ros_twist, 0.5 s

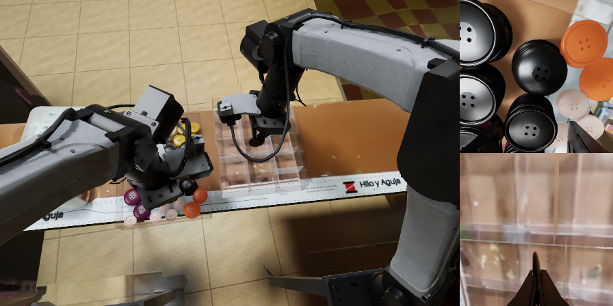R 333 -80 46, -19 16 -97, 98 1 -20, 4. L 237 118 39, 3 -13 -99, -95 -31 1, 47. Camera 68 40 558, 41 -10 -91, -12 -99 5

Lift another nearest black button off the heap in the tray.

right_twist: {linear: {x: -0.001, y: 0.000, z: 0.000}, angular: {x: 0.01, y: 0.00, z: 0.00}}
right_gripper: {position: 0.000}
left_twist: {linear: {x: 0.001, y: 0.000, z: 0.001}, angular: {x: -0.01, y: -0.01, z: 0.00}}
left_gripper: {position: 0.047}
